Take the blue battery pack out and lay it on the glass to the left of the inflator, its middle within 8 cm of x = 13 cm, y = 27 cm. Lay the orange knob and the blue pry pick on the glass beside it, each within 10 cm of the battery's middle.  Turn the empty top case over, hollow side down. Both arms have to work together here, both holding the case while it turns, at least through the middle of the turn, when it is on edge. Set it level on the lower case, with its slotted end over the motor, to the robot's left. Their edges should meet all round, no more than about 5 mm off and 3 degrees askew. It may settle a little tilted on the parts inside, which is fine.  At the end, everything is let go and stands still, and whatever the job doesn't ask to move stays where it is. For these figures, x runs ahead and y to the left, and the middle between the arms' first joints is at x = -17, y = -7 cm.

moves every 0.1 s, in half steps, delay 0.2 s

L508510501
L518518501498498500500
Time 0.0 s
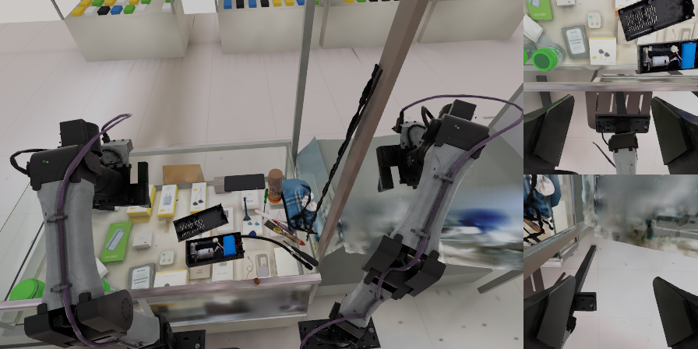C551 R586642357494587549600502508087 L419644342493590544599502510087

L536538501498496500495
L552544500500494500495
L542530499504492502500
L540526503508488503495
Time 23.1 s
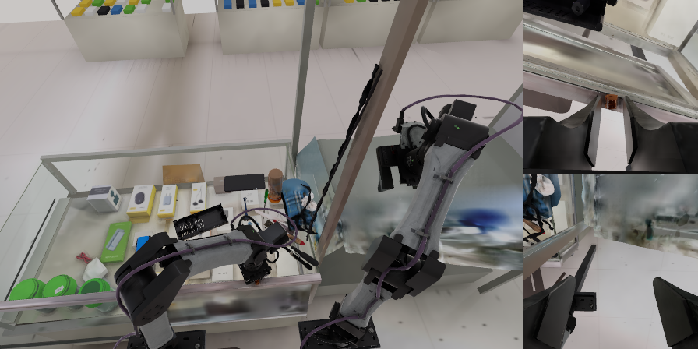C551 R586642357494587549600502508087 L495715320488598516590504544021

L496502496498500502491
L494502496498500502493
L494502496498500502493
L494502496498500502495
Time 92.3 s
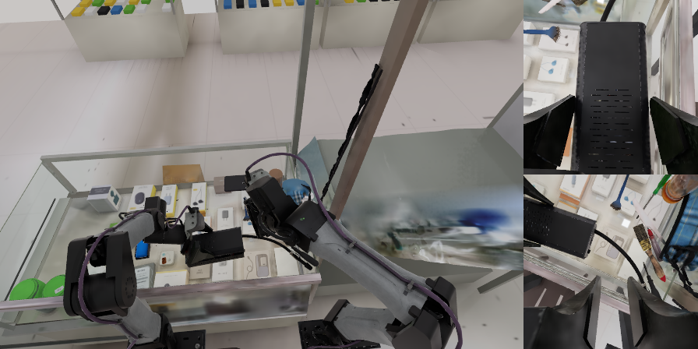C551 R499665345465569564588501547030 L460701345588544519522499402084

hold
L500500500
L502504498500498500490
L502508496
L502514494500496500490
L502516494
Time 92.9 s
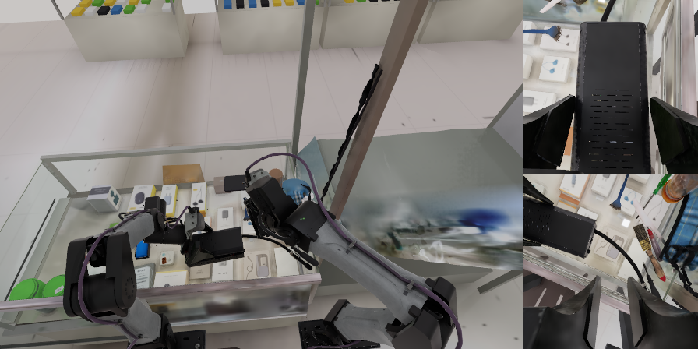C551 R499665345466569564588501547030 L460702345588544520522500402084

L502516498
L500512502
L500510502
L502510498
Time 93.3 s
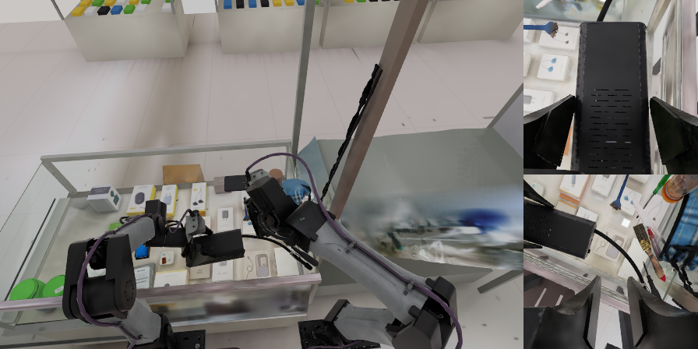C551 R499665345466569564588501547030 L460704344587544521523501403084

L502508496
L502508496
L502508496
L502508496
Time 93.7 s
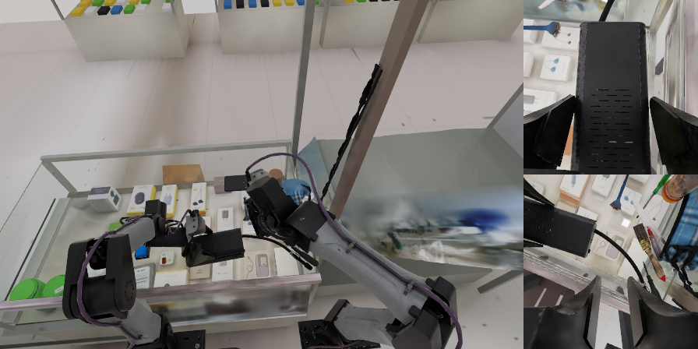C551 R499665345466569564588501547030 L460704345587544522523502403084

L500506496
L500506498
L500504498
L500504498
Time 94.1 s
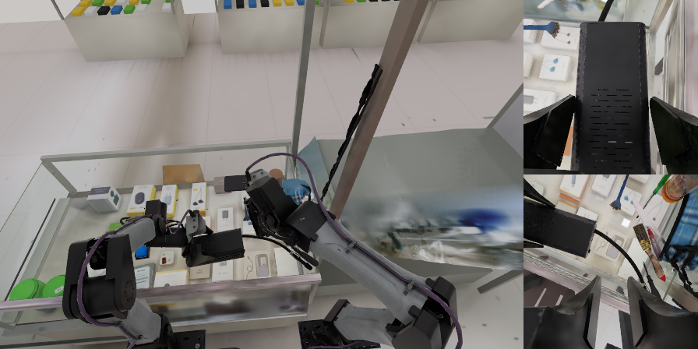C551 R499665345466569564588501547030 L460704344587544521523501403084

L500504498
L500504498
L500504498
hold
hold
hold
hold
L500502498
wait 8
L500502500500500500514
hold
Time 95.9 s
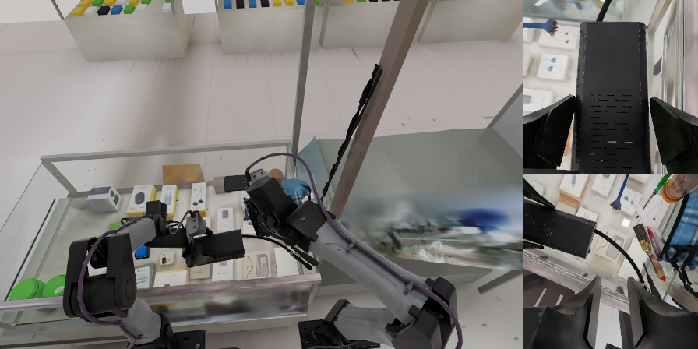C551 R499665345466569564588501547030 L460705344587544521523500403084

hold
hold
hold
hold
